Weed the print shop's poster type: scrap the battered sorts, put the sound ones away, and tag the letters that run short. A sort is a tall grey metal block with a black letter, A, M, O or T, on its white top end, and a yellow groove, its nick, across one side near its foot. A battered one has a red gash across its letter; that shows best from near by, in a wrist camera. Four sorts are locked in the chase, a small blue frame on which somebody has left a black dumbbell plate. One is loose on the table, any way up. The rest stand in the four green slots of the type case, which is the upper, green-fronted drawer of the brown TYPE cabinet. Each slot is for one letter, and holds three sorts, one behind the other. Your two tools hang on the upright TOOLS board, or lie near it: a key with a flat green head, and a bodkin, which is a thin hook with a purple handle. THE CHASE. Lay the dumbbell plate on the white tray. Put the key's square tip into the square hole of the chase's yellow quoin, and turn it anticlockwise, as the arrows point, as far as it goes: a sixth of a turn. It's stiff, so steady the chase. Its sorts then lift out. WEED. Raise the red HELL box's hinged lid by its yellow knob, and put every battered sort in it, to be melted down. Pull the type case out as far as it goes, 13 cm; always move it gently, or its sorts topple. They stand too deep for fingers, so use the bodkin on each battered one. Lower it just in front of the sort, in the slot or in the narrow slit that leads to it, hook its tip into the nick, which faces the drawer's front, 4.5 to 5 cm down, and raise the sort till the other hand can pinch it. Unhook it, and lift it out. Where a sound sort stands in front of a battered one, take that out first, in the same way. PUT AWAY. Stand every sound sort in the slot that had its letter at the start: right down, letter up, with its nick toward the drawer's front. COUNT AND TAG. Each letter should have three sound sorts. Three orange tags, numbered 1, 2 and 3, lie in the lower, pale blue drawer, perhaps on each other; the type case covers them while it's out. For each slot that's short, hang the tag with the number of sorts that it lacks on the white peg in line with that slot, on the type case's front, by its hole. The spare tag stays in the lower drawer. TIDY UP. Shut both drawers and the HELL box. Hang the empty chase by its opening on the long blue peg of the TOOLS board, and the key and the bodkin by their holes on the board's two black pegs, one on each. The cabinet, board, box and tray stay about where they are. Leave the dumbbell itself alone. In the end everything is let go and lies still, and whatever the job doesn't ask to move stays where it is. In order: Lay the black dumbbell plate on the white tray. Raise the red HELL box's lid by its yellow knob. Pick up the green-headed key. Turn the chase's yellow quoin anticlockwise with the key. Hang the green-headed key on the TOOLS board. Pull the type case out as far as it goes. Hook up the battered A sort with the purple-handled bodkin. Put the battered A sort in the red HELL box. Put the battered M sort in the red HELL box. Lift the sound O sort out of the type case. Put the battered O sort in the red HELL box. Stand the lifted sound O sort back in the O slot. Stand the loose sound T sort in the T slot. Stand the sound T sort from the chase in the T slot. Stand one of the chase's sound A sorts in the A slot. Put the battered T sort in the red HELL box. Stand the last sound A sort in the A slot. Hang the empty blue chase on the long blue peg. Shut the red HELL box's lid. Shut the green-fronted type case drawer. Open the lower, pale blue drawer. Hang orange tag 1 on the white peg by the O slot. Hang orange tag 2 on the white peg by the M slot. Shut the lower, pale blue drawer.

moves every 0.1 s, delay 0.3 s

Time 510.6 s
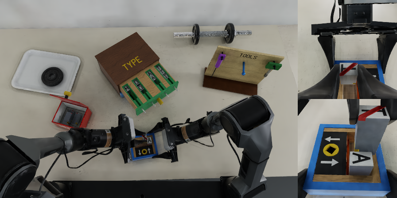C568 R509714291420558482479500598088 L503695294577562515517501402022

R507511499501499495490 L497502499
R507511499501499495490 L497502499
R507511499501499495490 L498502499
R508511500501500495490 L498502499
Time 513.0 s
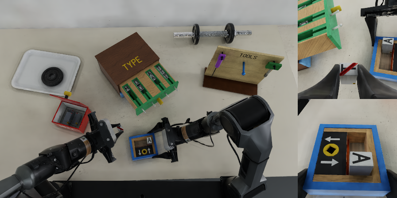C568 R509714291420558482479500598088 L479683301553565555544534417022

R507511500501499495490 L483491505501491503490
R507511499501499495490 L474487509501487504490
R507511499501499495490 L467484512498482504490
R507511500501499495490 L464482513495480504490
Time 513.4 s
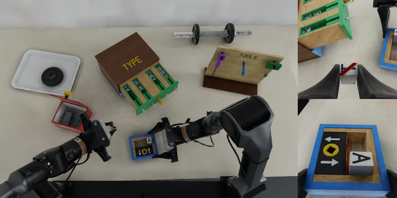C568 R509714291420558482479500598088 L475683301547566559548537420022

R508511500501500495490 L464482513491479503490
R507511500501500495490 L465483511488479503490
R507511499501499495490 L469486509486481500490
R507511499501499495490 L472489508486481498490
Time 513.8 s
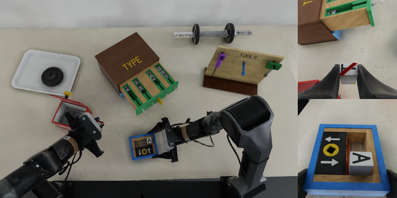C568 R509714291420558482479500598088 L462678305530571564563536431022

R508511500501500495490 L474496508485483497490
R508511500501500495490 L475502509485483495490
R508511500501499495490 L476513511485483494490
R507511499501499495490 L478521512486483493490
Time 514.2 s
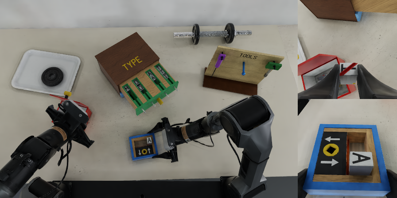C568 R509714291420558482479500598088 L451673308516579559579526444022

R507511499501499495490 L480528514487484493490
R507511499501499495490 L481531515489484492490
R507511500501500495490 L486524514493489493490
R507511500501500495490 L490526512496491495490
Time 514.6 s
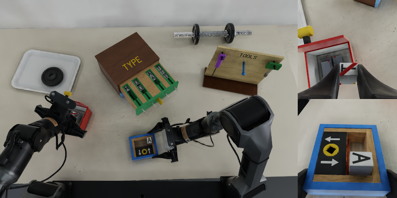C568 R509714291420558482479500598088 L441682310510589545591510461022

R508511500501499495490 L492528509497493496490
R508511500501499495490 L493528508497494496490
R508511500501500495490 L495519507498496497490
R507511500501500495490 L498516505
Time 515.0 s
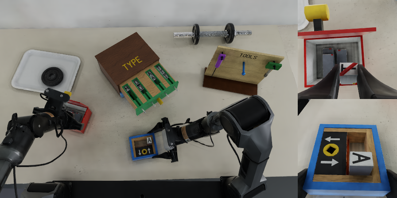C568 R509714291420558482479500598088 L437689313510591541595503470022

R507511499501499495490 L500515504
R507511499501499495490 L501516503
R507511500501499495490 L501514503
R507511500501500495490 L501512503
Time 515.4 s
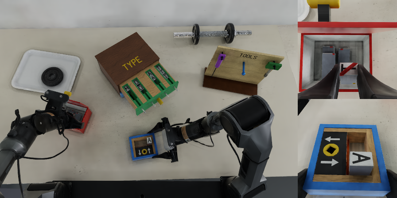C568 R509714291420558482479500598088 L436696314511591540596500473022

R507511500501500496490 L500511502
R508511500501499495490 L500511502
R508511500501499495490 L501511502
R507511499501499495490 L501509502
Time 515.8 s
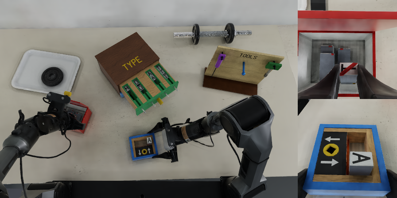C568 R509714291420558482479500598088 L436699314511591540596500473022

R507511499501499495490 L500506502
R507511500501499496490 L500504501
R507511500501500495490 L500503501
R507511499501499495490 L500503501
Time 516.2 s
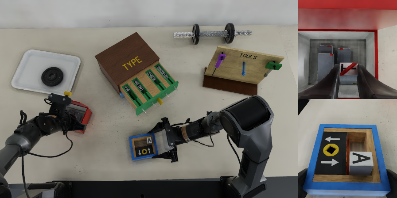C568 R509714291420558482479500598088 L436701314511591540596500473022

R507511499501499495490 L501503501
R507511500501499495490 L500502501
R508511500501499495490
R508511500501500495490
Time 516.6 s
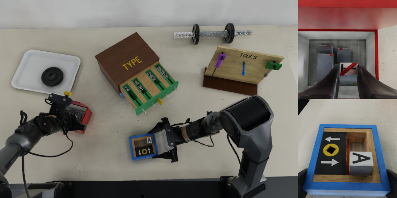C568 R509714291420558482479500598088 L436702314511591540596500473022

R507511500501500496490
R507511499501499495490
R507511499501499495490
R507511499501499495490
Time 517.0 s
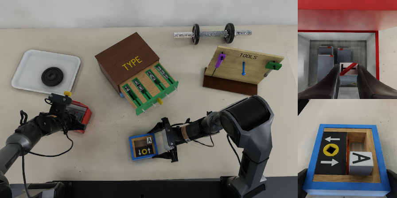C568 R509714291420558482479500598088 L436702315511591541596500473022

R507511500501499495490
R507511500501499495490 L500501499499500500514
R507511500501500496490 L501501499499500500509
R507511499501500495490
R507511499501499495490 L500498500
R507511499501499495490 L500498500
R508511500501500495490 L500498500
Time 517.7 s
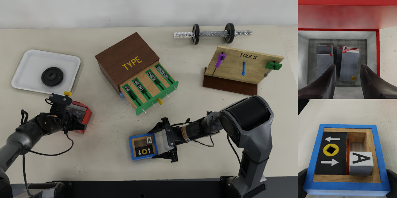C568 R509714291420558482479500598088 L436703314511591539597499474031

R508511500501500495490 L500487500
R507511500501499495490 L500477500
R507511499501499495490 L510475498503506502500
R507511500501499496490 L519478495505511504500
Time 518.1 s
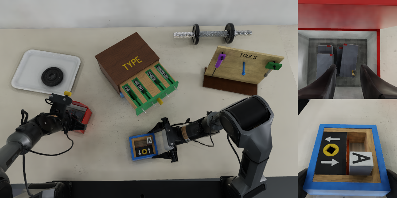C568 R509714291420558482479500598088 L436702314511591539597500474031

R508511500501500495490 L528486492507517505500
R507511499501499495490 L531490490508519505500
R507511499501499495490 L533494488509520505500
R507511499501499495490 L534494489510521504500
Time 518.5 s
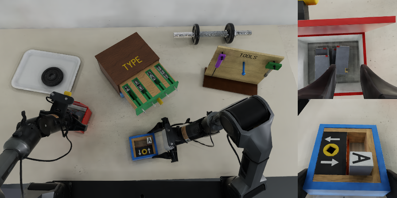C568 R509714291420558482479500598088 L442695312513590542592505461031

R507511500501499495490 L534494489510521503500
R508511500501500495490 L535494489510521502500
R507511500501500495490 L533495491511519501500
R507511499501499495490 L530495492512518502500
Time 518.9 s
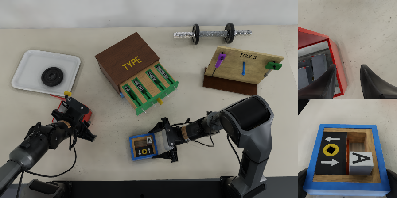C568 R509714291420558482479500598088 L454694308519587545579514440031

R507511499501499495490 L527496493512516501500
R508511500501500496490 L525496494511515500500
R508511500501500495490 L529497492509515497500
R507511499501499495490 L534498490506516495500
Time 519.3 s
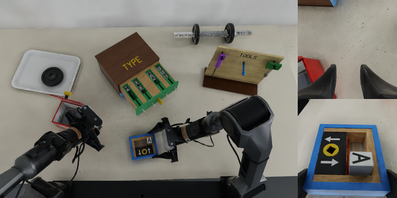C568 R509714291420558482479500598088 L462694305524583549566523429031

R507511499501499495490 L533500489504515494500
R507511499501499496490 L529502490502513495500
R507511500501499495490 L521503492501509496500
R507511499501499495490 L516503494500507497500
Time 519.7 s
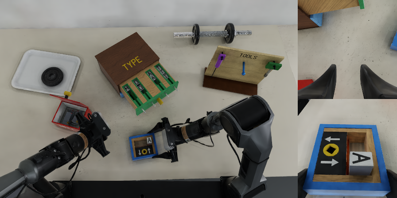C568 R509714291420558482479500598088 L472693303537578551553527420031

R507511499501499496490 L518504492500508497500
R507511500501499495490 L523505490500510497500
R507511499501499495490 L531507487498514496505
R507511499501499495490 L537508486497516495505
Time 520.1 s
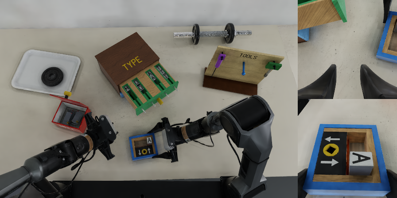C568 R509714291420558482479500598088 L478694301543577547547526416031

R507511500501499495490 L539507486493515493505
R507511500501500495490 L538504488492514493500
R507511500501500496490 L528502491493510494500
R508511500501499495490 L522502492492508496500
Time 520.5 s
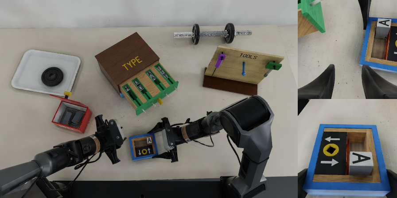C568 R509714291420558482479500598088 L486698298551577538536522409036

R507511499501499495490 L519502494492507498500
R507511499501499495490 L518502495492506498500
R507511499501499495490 L516502495494505498500
R507511500501499495490 L512501496495504498500
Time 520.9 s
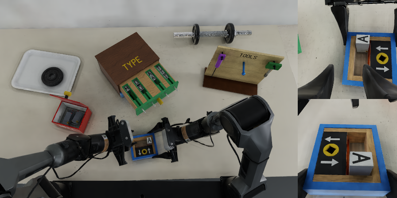C568 R509714291420558482479500598088 L494699295558577526526512404037

R507511500501500496490 L511500496496504499500
R508511500501500495490 L511500496496504499500
R507511499501499495490 L511500496496504500500
R507511499501499495490 L511500496495504500500
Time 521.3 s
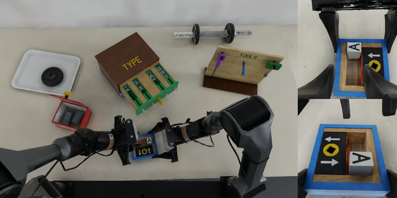C568 R509714291420558482479500598088 L498700293560578518521507403037

R507511499501499495490 L508500496496503499500
R507511500501499495490 L506500496498503499500
R507511500501500496490 L504499498
R508511500501500495490 L503498499
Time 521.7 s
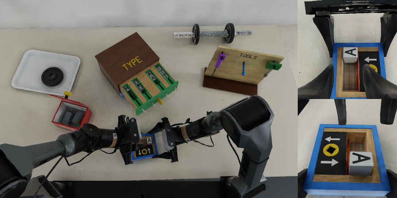C568 R509714291420558482479500598088 L500700292560579513518502402037

R507511499501499495490 L503498500
R507511499501499495490 L504498500
R507511499501499495490 L503499500
R507511500501500495490
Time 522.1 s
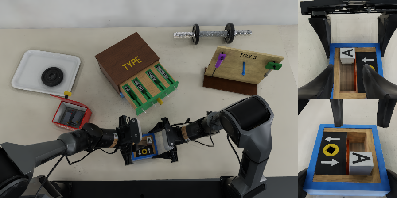C568 R509714291420558482479500598088 L501701292560579512517502401037

R507511500501500495490
R508511500501499495490
R508511500501499495490
R508511500501500495490
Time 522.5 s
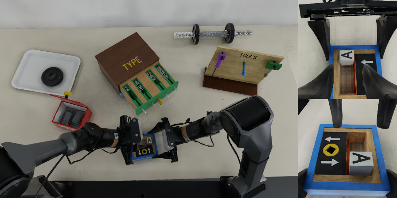C568 R509714291420558482479500598088 L501700292561579511516502401037

R507511500501500496490
R507511499501499495490 L506505501
R507511499501499495490 L512511502499499500500
R507511499501499495490 L515515503
R507511500501499495490 L515516503
R508511500501499495490 L511513503
R508511500501500495490 L508510503
R507511499501499496490 L503506503
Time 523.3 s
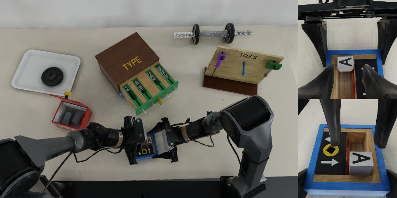C568 R509714291420558482479500598088 L506705292561579510516500401037

R507511499501499495490 L501503502
R507511499501499495490
R507511499501499496490
R507511500501499495490 L499501501500499501495
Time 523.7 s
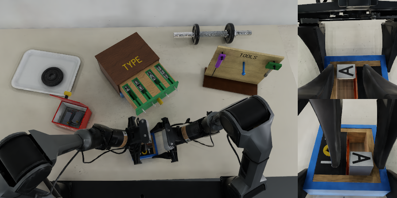C568 R509714291420558482479500598088 L508707293561579510516501401037

R507511499501499495490 L499501501500499501495
R507511499501499496490 L499501500500499501491
R507511499501499495490 L499501500500500501491
R507511499501499495490 L499500500500500500491
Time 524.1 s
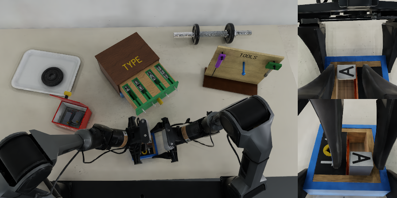C568 R509714291420558482479500598088 L508707293561579511516501401031

R507511499501499495490 L500500500500499500491
R507511500501499495490 L499500500500500500491
R508511500501500495490 L499500500500500500491
R508511500501500495490 L500500500500500500495
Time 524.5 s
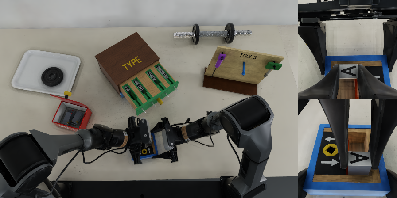C568 R509714291420558482479500598088 L508707293560579511517501401022

R507511499501499496490 L500500500500500500495
R507511499501499495490 L498500502500500500495
R507511499501499495490 L496500505500499500505
R507511499501499495490 L496500506
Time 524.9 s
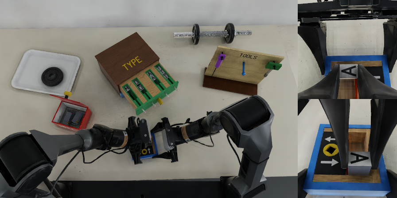C568 R509714291420558482479500598088 L508707293560579511517501401022

R507511500501499496490 L496499506
R507511500501499495490 L497499503
R507511499501499495490 L498500503
R507511499501499496490 L499498503
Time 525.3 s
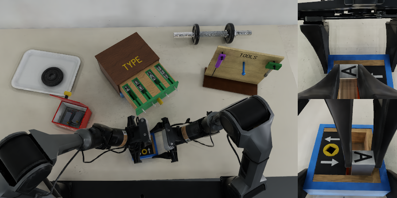C568 R509714291420558482479500598088 L507707294560579511517501401022

R507511499501499495490 L499497503
R507511499501499495490 L499496503
R507511499501499495490 L499495503
R508511500501499495490 L499493502
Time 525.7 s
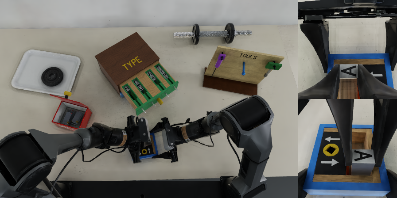C568 R509714291420558482479500598088 L507707294560579511517500402022

R508511500501500495490 L501491501
R507511499501499495490 L501489501
R507511499501499495490 L502489501
R507511499501499495490 L502491501
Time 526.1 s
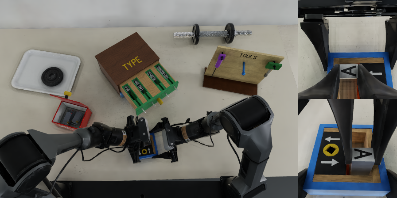C568 R509714291420558482479500598088 L506707294559580510517500402022

R507511500501499495490 L502493501
R507511500501500496490 L502494502
R508511500501500496490 L502494502
R507511499501499495490 L502494502
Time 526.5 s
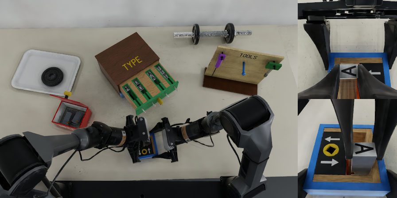C568 R509714291420558482479500598088 L506705294559580511518500402022

R507511499501499495490 L502494502
R507511499501499495490 L502496501
R507511500501499495490 L502497501
R507511500501499495490 L501498501
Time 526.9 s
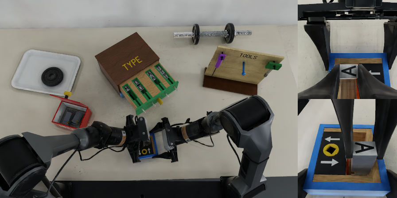C568 R509714291420558482479500598088 L506705294560580511518500402022

R507511500501500495490 L501499501
R507511500501500495490
R508511499501499495490
R508511500501499495490
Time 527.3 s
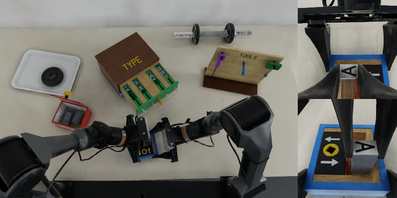C568 R509714291420558482479500598088 L507704294560579511517501402022

R507511500501500495490 L500496501
R507511499501499496490 L500493500
R507511499501499495490 L500490500
R507511499501499495490 L499490500
R507511499501499495490 L498490501497496499500
R508511500501499495490 L497489501494493498500
R508511500501499495490 L496488499492490496500
